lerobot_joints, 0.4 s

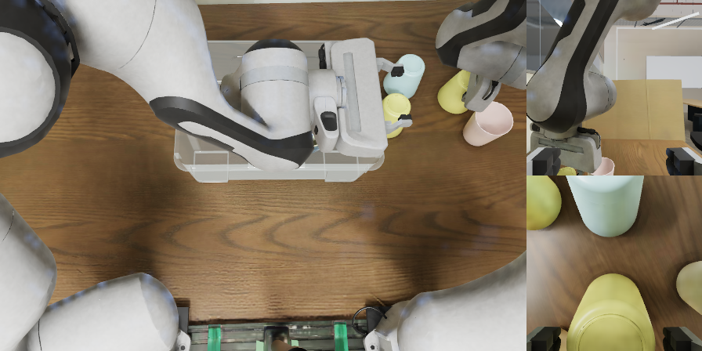R joints -10 27 -6 -128 7 155 -49, 516 -410 83, 0 1 -100, 95 -32 0, 73. L joints 25 32 -62 -135 -113 128 -147, 382 -192 257, 4 -100 0, -100 -4 0, 78. Camera 30 38 891, 32 -1 -95, 0 -100 1
{"right_j1.pos": -10.3, "right_j2.pos": 26.9, "right_j3.pos": -6.4, "right_j4.pos": -128.3, "right_j5.pos": 7.4, "right_j6.pos": 154.6, "right_j7.pos": -49.0, "right_grip.pos": 93, "left_j1.pos": 24.6, "left_j2.pos": 31.7, "left_j3.pos": -61.5, "left_j4.pos": -134.5, "left_j5.pos": -113.2, "left_j6.pos": 127.6, "left_j7.pos": -147.3, "left_grip.pos": 99}

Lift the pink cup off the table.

{"right_j1.pos": -9.4, "right_j2.pos": 22.0, "right_j3.pos": -6.9, "right_j4.pos": -128.0, "right_j5.pos": 5.6, "right_j6.pos": 148.7, "right_j7.pos": -47.3, "right_grip.pos": 89, "left_j1.pos": 24.6, "left_j2.pos": 31.7, "left_j3.pos": -61.5, "left_j4.pos": -134.5, "left_j5.pos": -113.2, "left_j6.pos": 127.6, "left_j7.pos": -147.3, "left_grip.pos": 100}
